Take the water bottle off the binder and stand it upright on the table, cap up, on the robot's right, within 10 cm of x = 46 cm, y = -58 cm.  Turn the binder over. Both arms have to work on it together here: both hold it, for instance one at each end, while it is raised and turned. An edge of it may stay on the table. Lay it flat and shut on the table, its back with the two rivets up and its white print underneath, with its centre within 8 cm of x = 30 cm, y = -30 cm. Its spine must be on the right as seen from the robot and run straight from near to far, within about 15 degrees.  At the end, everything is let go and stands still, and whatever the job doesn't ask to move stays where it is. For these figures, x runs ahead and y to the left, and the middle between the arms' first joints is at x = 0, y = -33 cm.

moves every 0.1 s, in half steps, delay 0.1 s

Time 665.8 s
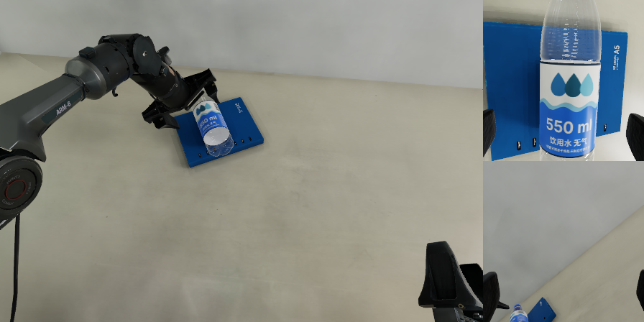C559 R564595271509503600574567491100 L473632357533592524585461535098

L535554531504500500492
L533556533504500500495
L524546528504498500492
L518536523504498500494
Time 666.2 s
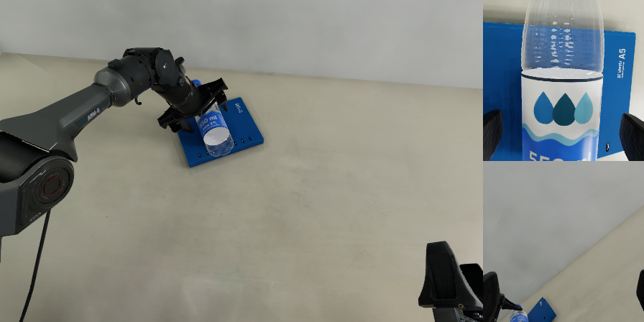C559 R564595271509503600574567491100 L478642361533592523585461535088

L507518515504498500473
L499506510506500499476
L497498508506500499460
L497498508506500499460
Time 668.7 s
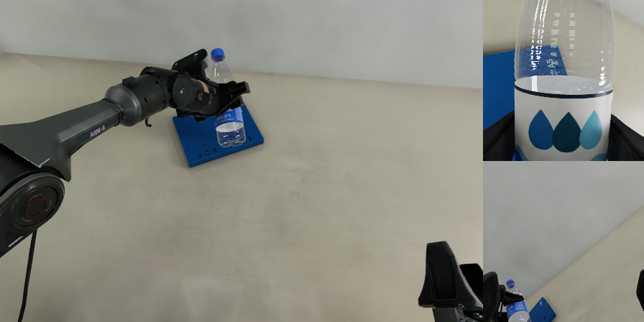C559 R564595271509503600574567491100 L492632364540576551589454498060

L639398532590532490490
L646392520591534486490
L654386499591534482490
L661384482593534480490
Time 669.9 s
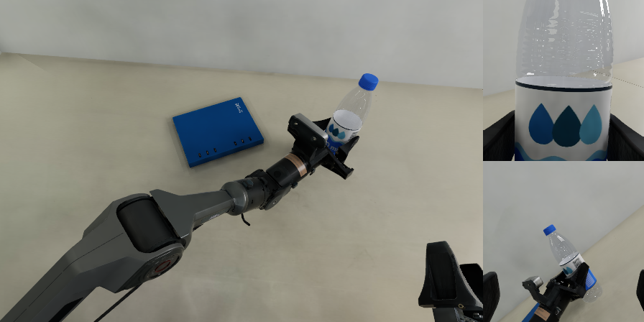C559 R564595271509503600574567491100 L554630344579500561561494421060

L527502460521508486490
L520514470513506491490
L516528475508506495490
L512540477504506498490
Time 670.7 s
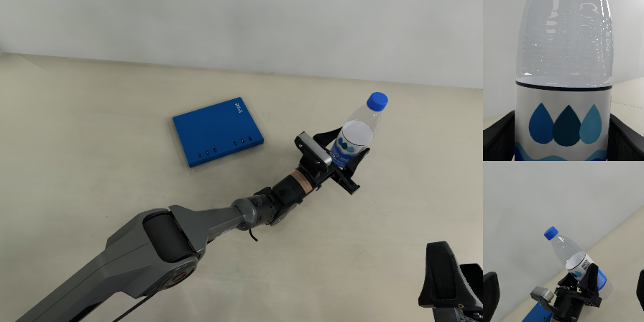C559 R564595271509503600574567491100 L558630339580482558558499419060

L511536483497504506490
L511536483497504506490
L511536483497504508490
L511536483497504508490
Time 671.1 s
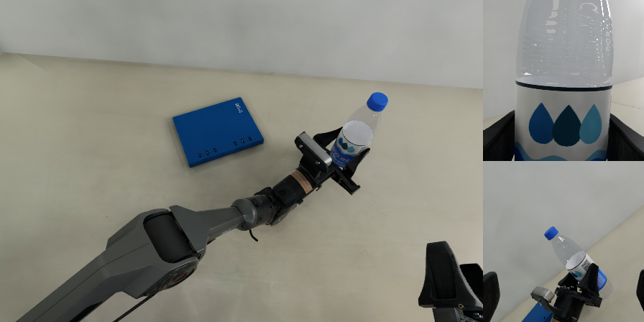C559 R564595271509503600574567491100 L558631339580482558558499419060

L511536483497504508490
L509536483497504508490
L511536483497504508490
L511536483497504508490
L511536483497504508490
L509534483497504506540
L509534483497504506540
L509532485497504506533
L503512494498502502512
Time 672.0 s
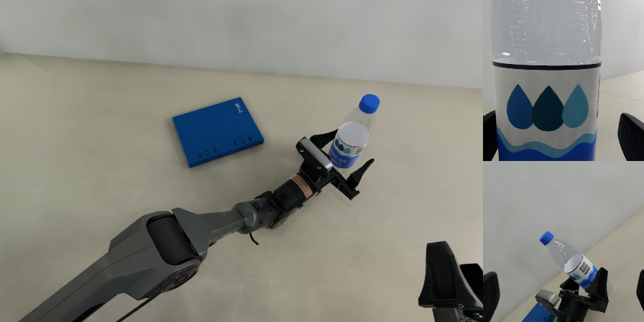C559 R564595271509503600574567491100 L559635337581485557557500418092

L500492502
L498486504
L498486504
L498484504
L498484504
L477474490497500506500
L456462476491500515500
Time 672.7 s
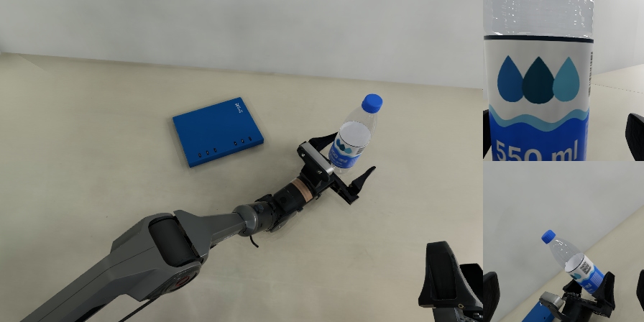C559 R564595271509503600574567491100 L560637336582487556557500418098

L426440454484500525500
L405412442480500530500
R495492506497496488500 L393412469467488519500
R487484515494490476500 L388424504454474506500
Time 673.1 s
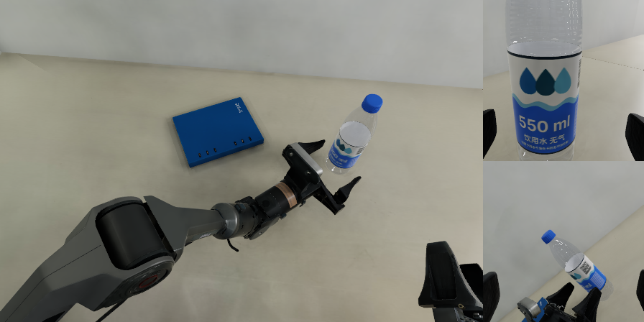C559 R564595272509503600574567491100 L547633327582510556556499417098

R478470530492484458492 L388446532447462490500
R473450540495482442492 L385466546442454483500
R468442553498480432488 L386474548444452475500
R463442561500478430492 L387478544443450471500
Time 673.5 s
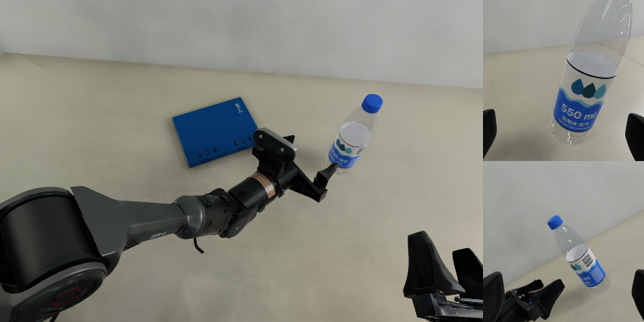C559 R559593276500509600586550495091 L531626329571527565570478432098

R456448570502476428489 L393480537447450466488
R450452575504476427492 L394482531449450464488
R445458579506474427488 L398484525451450462480
R439464583508474429492 L399486519453450462486
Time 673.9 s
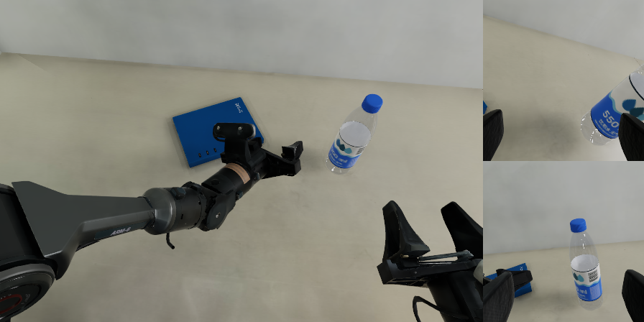C559 R552588287490515598599514508076 L515625333558538572579450464084

R431474588510472429488 L403488514454450460480
R425484591512472431492 L405492510454450460486
R417496591514470433500 L408496506456448460480
R414504594516468432500 L412500502456448460486
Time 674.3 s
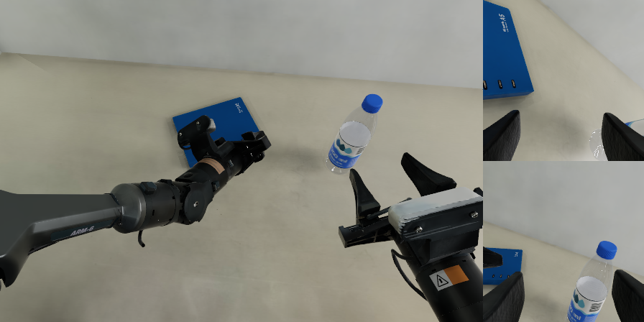C559 R541587301480520596594477524063 L500625334546548575572430501058

R408520592518466434500 L418504499456448458480
R403532591518464434500 L421508497458448457486
R399546587519464438500 L425512494460448457493
R399556585521462440500 L429516494460448457500
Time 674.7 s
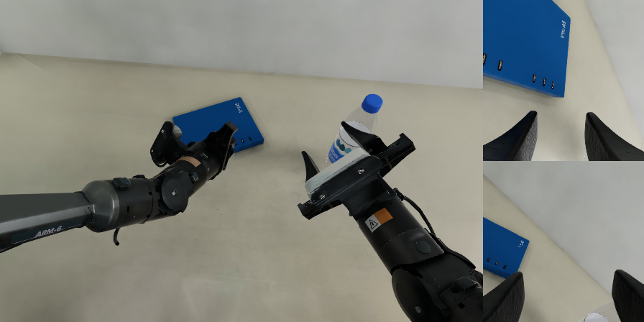C559 R526595315470526592573444540063 L488628333536558573550422537035

R400572577521462444500 L433520494460446457500
R402582571521460446500 L437522495460446459500
R407592560520460450500 L444526497462446459500
R410600552520462454500 L448530498462444459500
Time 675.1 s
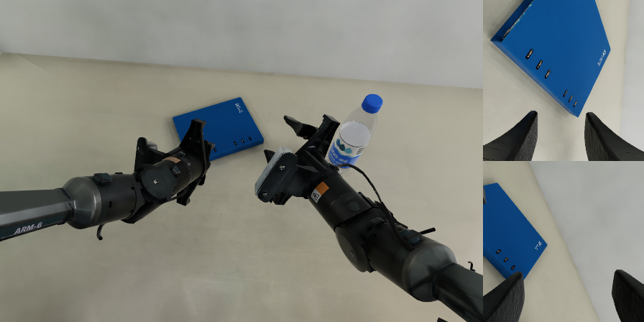C559 R511610327459531586540422548063 L479633331529567568519426565034

R419602541519462460500 L452534502465444461500
R426602532519464464500 L456540506467446463500
R442580523516470475500 L467540509471456470500
R455562516514476481500 L475536510478464476500
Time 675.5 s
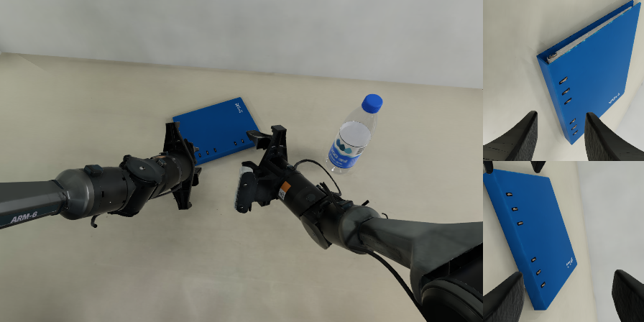C559 R500628332451537579513414549063 L473638331525574563488438578034

R471528513511486491500 L485518509487478485500
R483504510510492497500 L491504509495486490500
R489490507508496501500 L495496508500492496500
R491486507506498503500 L495496510
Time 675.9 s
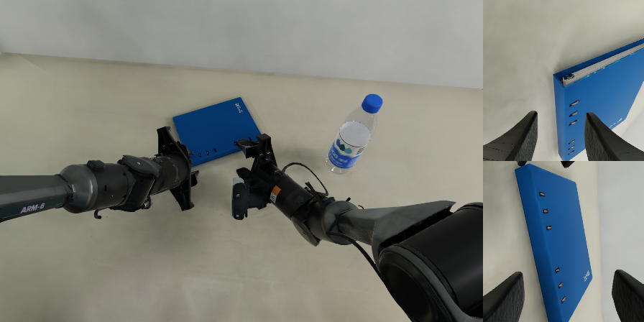C559 R496638334447539575501411547063 L470643331523578559471448580034

R491488507506498503500 L495496508
R493488507506498501500 L497496508
R493488507506498501500 L495496508
R493488507 L495496508
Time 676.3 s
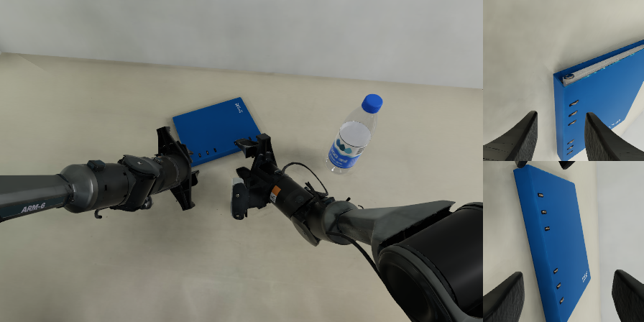C559 R496638334447539575501411546063 L470643331523578559470448580034

R493488507 L497496508
R493488507 L495496508
R494490504 L495494508
R496494502 L497494508
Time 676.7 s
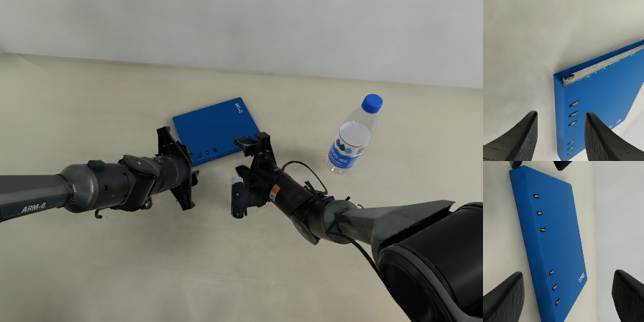C559 R495636334446537576501410544063 L470643331523578559470448580034

L497494508
L495494508
L495496508
L497502516
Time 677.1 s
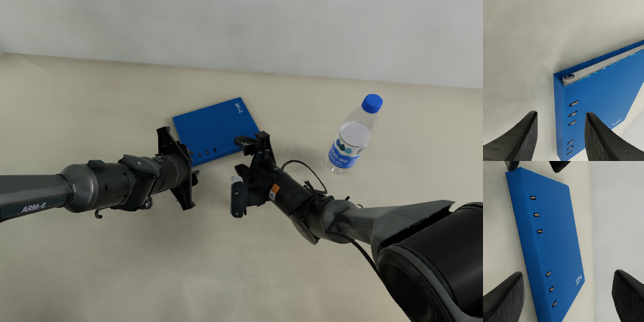C559 R495636334446536576501410544063 L470643331523578559470449580034

L502510524
L505520536
L506528544
L506528542
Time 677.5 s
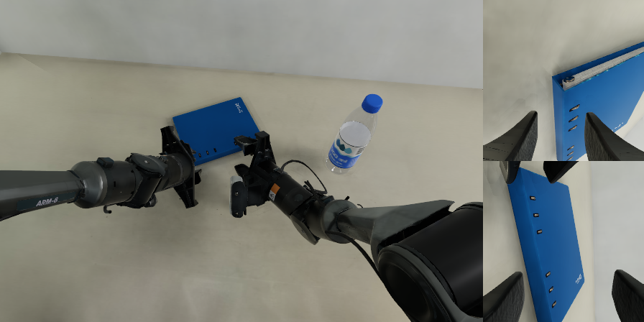C559 R495636335446536576501410544063 L471646334522578558470449580034

L505526538
L503518532
L500514528
L496514518
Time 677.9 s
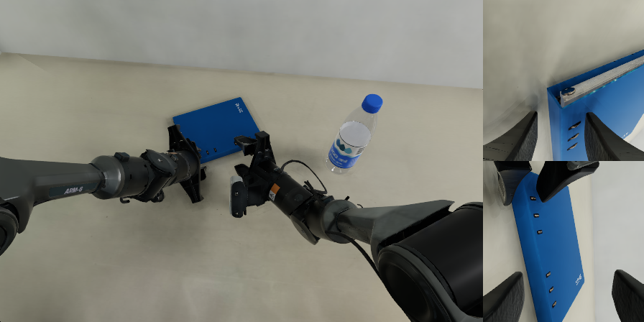C559 R495636335446536576501410544063 L473651338523578559470449580034

L491522507
L488526499
L485532493
L483532491
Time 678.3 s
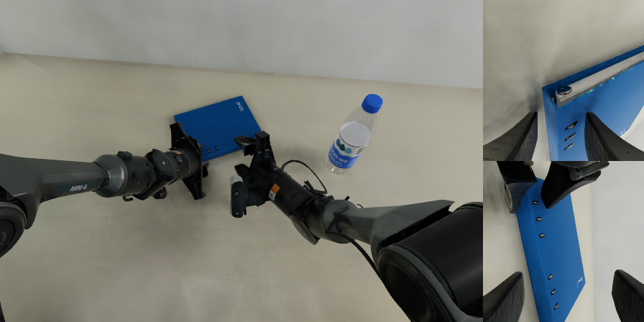C559 R495636335446536576501410544063 L474651340524576561469447579034

L483530491494498503500
L481530490494498504500
L481530490492498505500
L481530490492498505492
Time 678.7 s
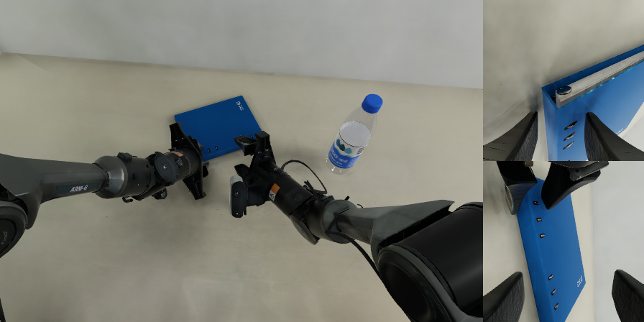C559 R495636335446536576501410544063 L474651341525575561468446578034

L481530490492498505492
L483532487492498505495
L483532487492498505500
L483532487492498505500
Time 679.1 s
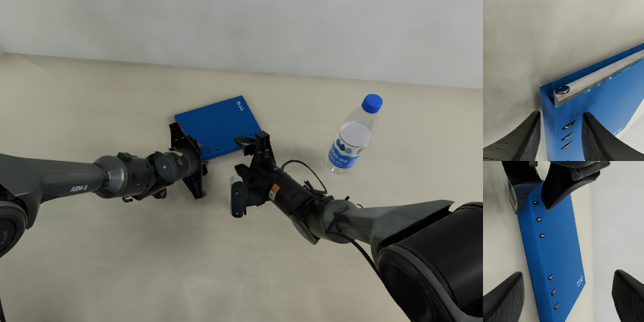C559 R495636335446536576501410544063 L474650341525575562468446578030

L483532487492498505500
L483532487492498505488
L483532485490498505490
L483534485490498505491
L481534486490498505500
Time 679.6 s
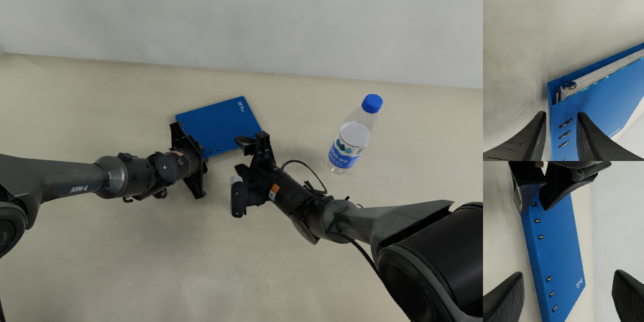C559 R495636335446536576501410544063 L474650341525574562469445578021

L481534488490498503500
L481534488490498503500
L481534488490496503500
L481534488490496503490
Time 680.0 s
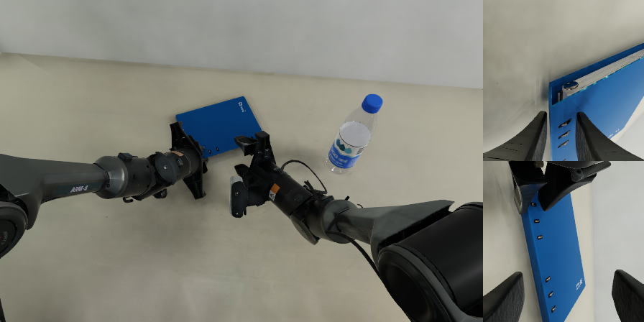C559 R495636335446536576501410544063 L474650341525574562469445578020

L481534488490496505490
L481532488490496503491
L481532488490496503491
L481532488490494501491
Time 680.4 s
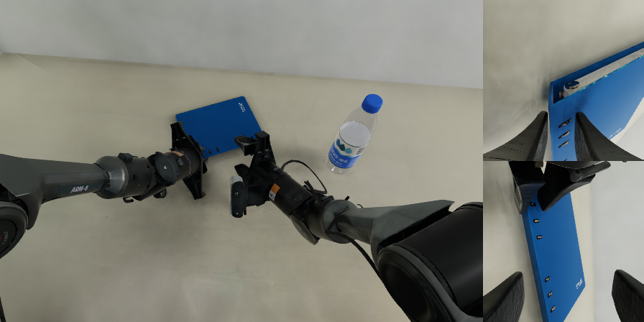C559 R495636335446536576501410544063 L474650341525574562471445578019

L481532488490494501490
L481532488490494501490
L481532488490494501490
L481532486490494501490
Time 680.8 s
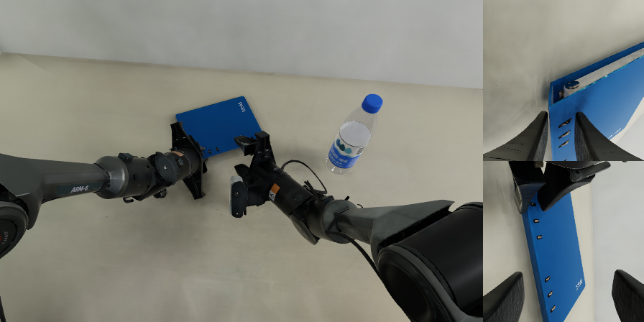C559 R495636335446536576501410544063 L474650341525574562471444578019

L481532486490494501490
L481520488490494499490
L479506488492496497490
L475494488490500497490
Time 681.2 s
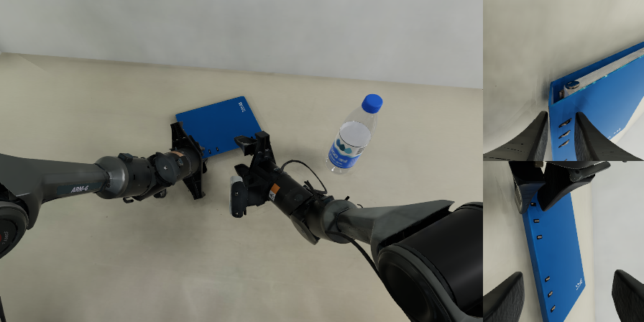C559 R495636335446536576501410544063 L474650341524574562471444578019

L469482491490500495490
L465470493485506493490
L461462495483510493490
L452456500477518494490
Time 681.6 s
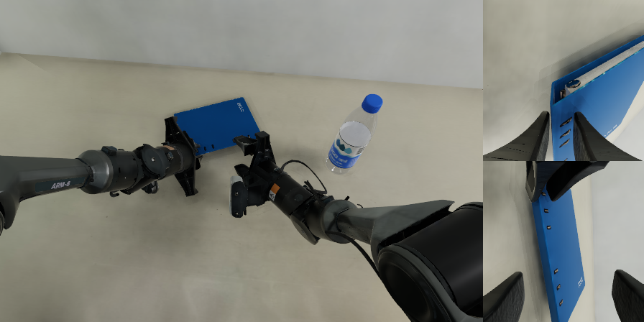C559 R495636335446536576501410544063 L472647341527575560474446580017

L444450505475526494490
L441452509474530496490
L443458511476536498490
L448466506478536500490
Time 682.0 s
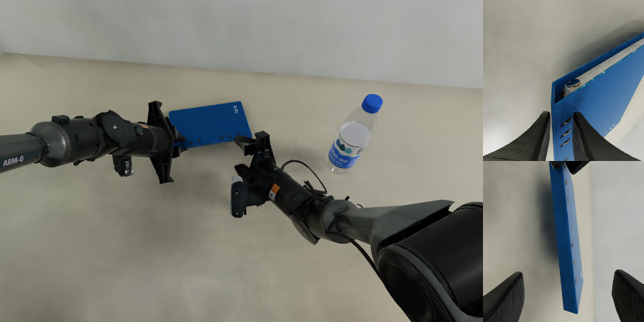C559 R495636335446536576501410544063 L463640342538582543485459590016

L452474506480538502490
L462484503484532503490
L468490503488526503490
L480496498492516501490
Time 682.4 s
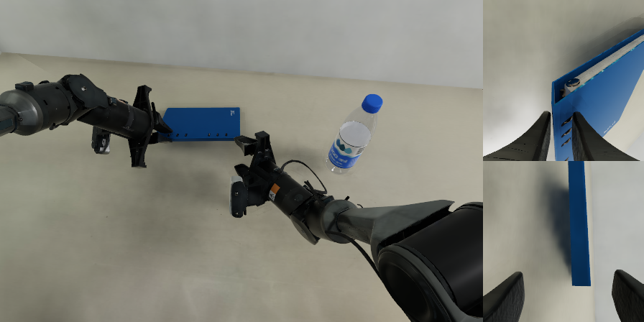C559 R495636335446536576501410544063 L457636344544585527502469595015

L488500495496510500490
L494502495498506500490
L496502496
L496502496
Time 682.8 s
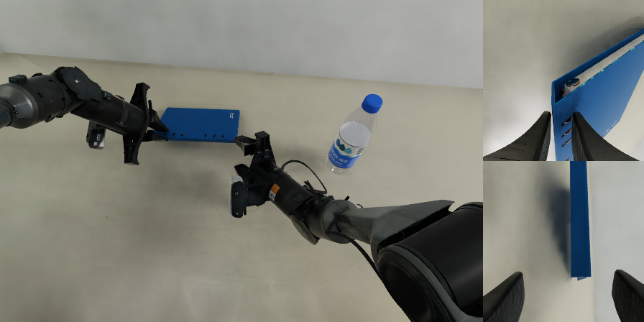C559 R495636335446536576501410544063 L455635344545586524507470595015

L496502496
L498502496
L497502494
L498502496
L498502496
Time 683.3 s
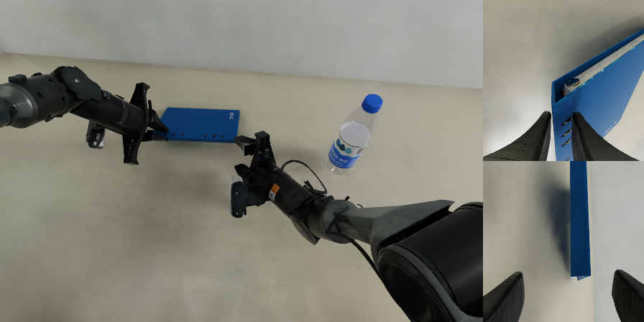C559 R495636335446536576501410544063 L455635344545586524507470595015

L497502494
L498502496
L498502496
R487504517 L498502496
R475508534 L498502496
R461514558 L498502496
R452522568 L498502496
R457524562494502499482 L500502496
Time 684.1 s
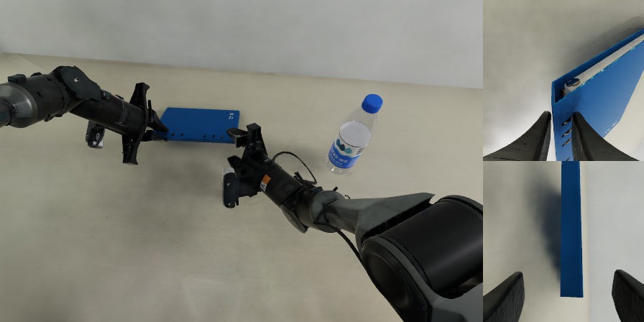C559 R490636341445534576501409541063 L455635344545586523508470595015

R466524549494502499482
R482518528494502501461
R495514512494502501469
R502508502494502501483
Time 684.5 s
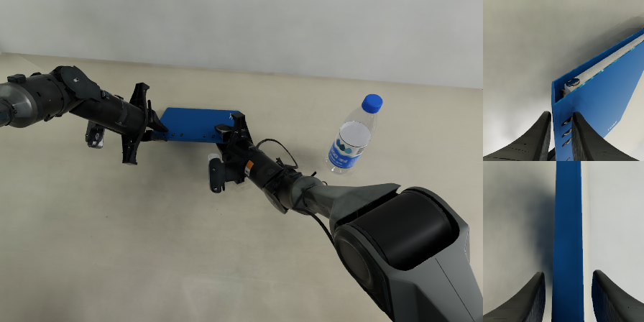C559 R484639349445535576500409542025 L455635344545586523508470595015

R502504500
R504504502
R504504502
R504504502496502500483
R504504502496502500483
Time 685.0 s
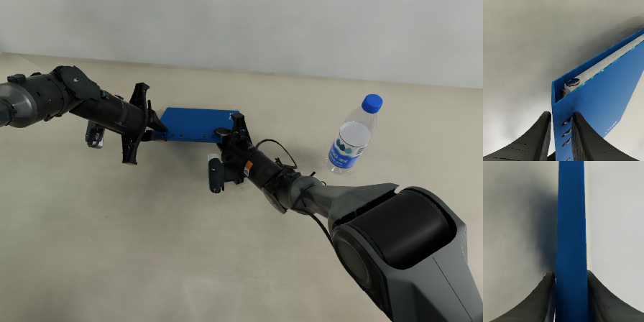C559 R484640349445535576501409542018 L455635344545586523508470595015

R504504502496502500483
R504504502
R504504502
R504504502
R504504502
R504504500
R504504500
R502504500
R502504500
R504504500
R504504500
R502504500
R504504500
R502504500
R502504500
R504504500
R504504500 L498500498498500500531
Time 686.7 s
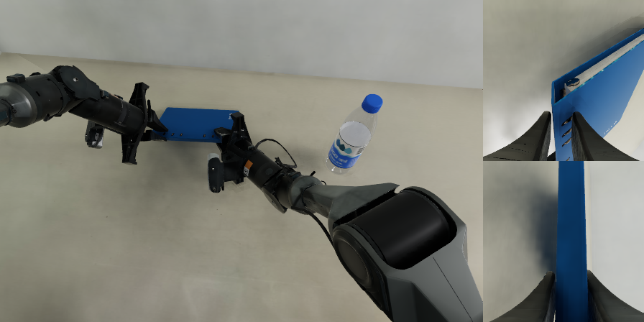C559 R483640349445535575500410543018 L455635344546586523508470595015

R502504500 L498500498498500500531
R504506500 L498500502500498502522
R504504498 L497494516506496501500
R504504498 L496492518508496501500
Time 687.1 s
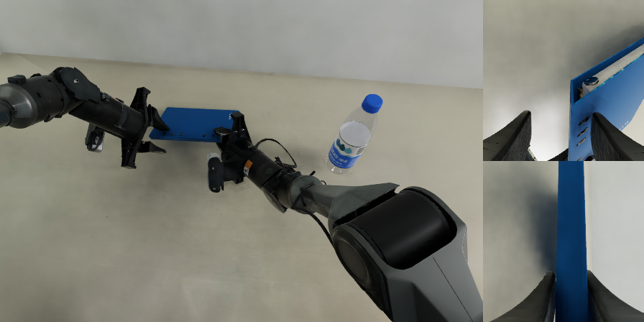C559 R483639349445535575501410543018 L455636341546587519509474596044

R504504498 L494492521508496501500
R504504498 L496494520508496503500
R504506498 L496496522512496505529
R504504498 L496498526517494507529
R502504498 L498504542527492512516
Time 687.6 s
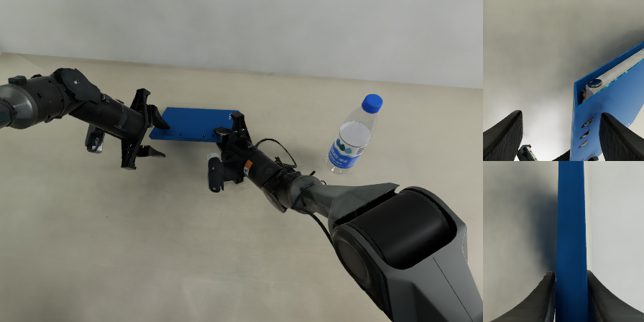C559 R483639349445535575501410543018 L455637340546587518509476597064

R502504498 L499506558540488517500
R504504500 L500508566548486520500
R504504498 L500508568550486520500
R502504498 L497500558542488517495
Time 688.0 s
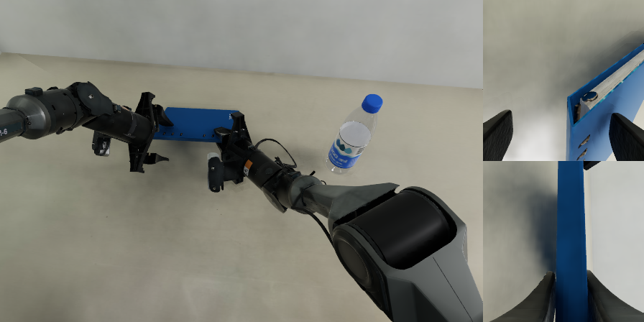C559 R483639349445535575501410543018 L456641344539587530508464593073

R502504498 L496494550533490511495
R504504498 L495488541525494508495
R504504498 L495486535518496504495
R502504498 L497484530516496503495
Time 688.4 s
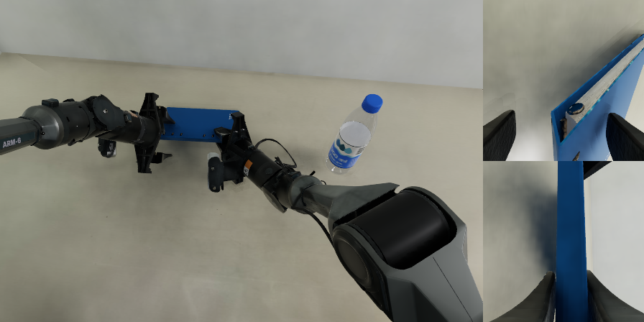C559 R483639349445535575501410543018 L456643348533585541508455589067

R504504500 L496484528514496501495
R504504498 L496486526512496501495
R502504498 L496486524512496501495
R502504498 L496486524512496501495
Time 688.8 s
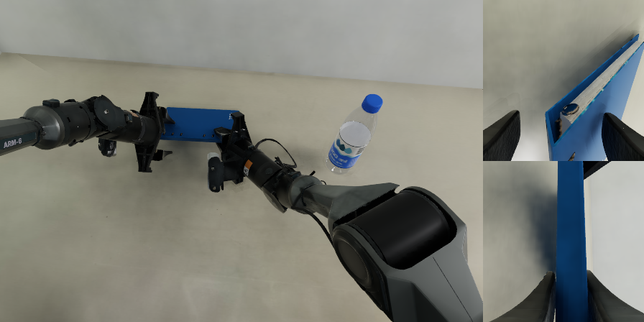C559 R483639349445535575501410543018 L456643348532585542508453588060

R504504500 L496486522510498501495
R504504500 L496488520510498501495
R502504498 L496488520510498501495
R502504498 L498488518508498501495
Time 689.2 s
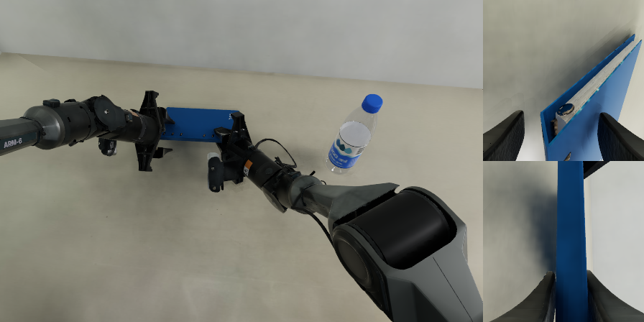C559 R483639349445535575501410543018 L456642349532584543508452587054

R504504498 L497490516508498501495
R504504500 L497490516508498501495
R504504500 L496490518508498501495
R504504500 L495490516508498501495
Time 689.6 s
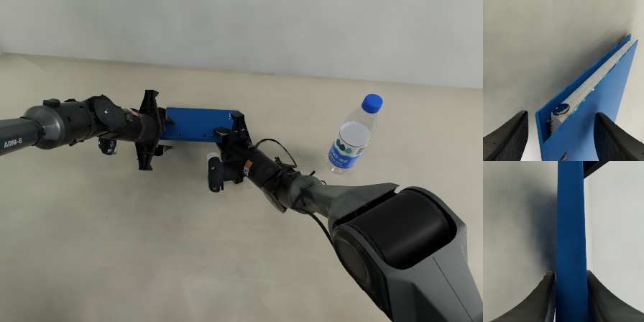C559 R483639349445535575501410543018 L456642350532584544508451587048

R504504500 L497490514506498501495
R504504498 L497492514506498501495
R504504500 L497492512506498501495
R504504500 L497494512506498501495
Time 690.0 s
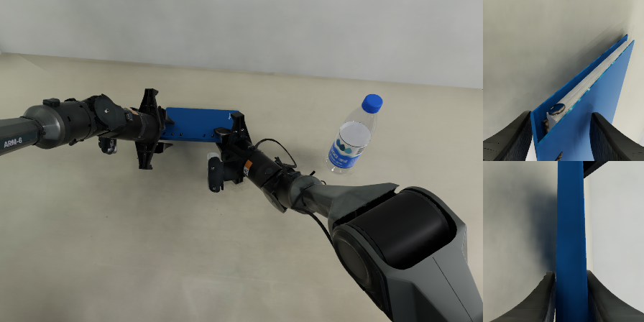C559 R483639349445535575501410543018 L456642350532584545507451587042

R502504500 L497494512506498501495
R504504500 L497494510506498501495
R504504500 L497496508504498502495
R504504500 L497496508504498502495
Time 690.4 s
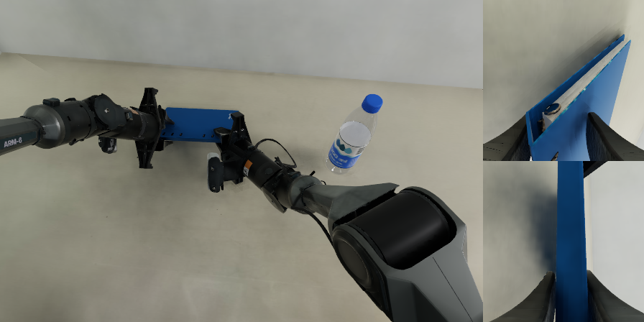C559 R483639349445535575501410543018 L456641351532583546507450586037

R504504500 L497496508504498502495
R504504500 L497496508504498500495
R504504500 L497496508504498500507
R504504500 L497496508
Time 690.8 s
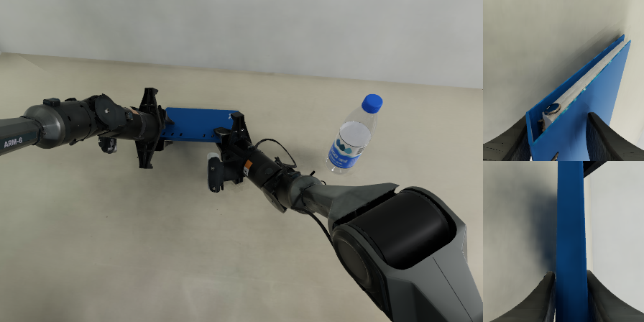C559 R483639349445535575501410543018 L456641351531583546507450586037

R502504500 L497496508
R502504500 L499496508
R502504500 L499496508
R502504500 L499496508
R502502500 L499496508
R502504500 L499496508
R502504500 L499496508
R502504500 L499496508
R502502500 L499496506
L499496506
L498498504
L500498504
R502504500 L500498504
L498498504
L498498504
L498498504
L498498504
L498498504
L498496504
R496490494488504499490 L492484505505498510500
R487478487476508500490 L484472503510498517500
